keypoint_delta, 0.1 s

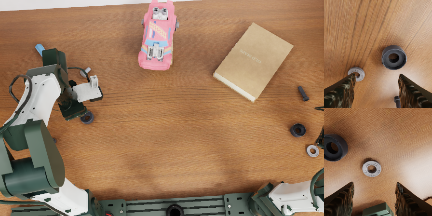R 489 818 163, -1 100 0, 90 1 -44, 58. L -285 820 297, -2 100 6, 42 7 -90, 61. Camera 886, -1 94 33, 100 1 0

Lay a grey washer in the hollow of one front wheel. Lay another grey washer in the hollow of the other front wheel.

R500500500504500498496500502 L476491518520499504483501492
